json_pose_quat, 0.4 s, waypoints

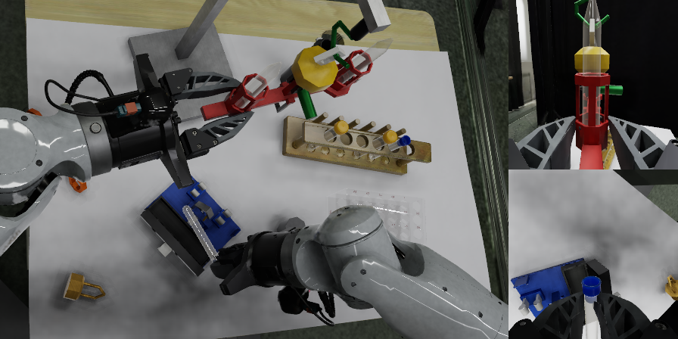R 228 -84 76, 10 37 -93, -48 83 28, 12. L 380 -47 300, 26 -96 0, -96 -26 0, 29. Camera 149 203 924, 22 -38 -90, -10 -93 37
{"right": {"position": [0.228, -0.084, 0.076], "rotation": [0.095, -0.233, 0.953, 0.168], "gripper": 0.012}, "left": {"position": [0.380, -0.047, 0.300], "rotation": [0.428, 0.563, -0.430, 0.562], "gripper": 0.029}}

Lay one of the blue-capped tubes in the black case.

{"right": {"position": [0.238, -0.083, 0.072], "rotation": [0.081, -0.273, 0.947, 0.149], "gripper": 0.000}, "left": {"position": [0.380, -0.046, 0.300], "rotation": [0.429, 0.563, -0.429, 0.561], "gripper": 0.001}}
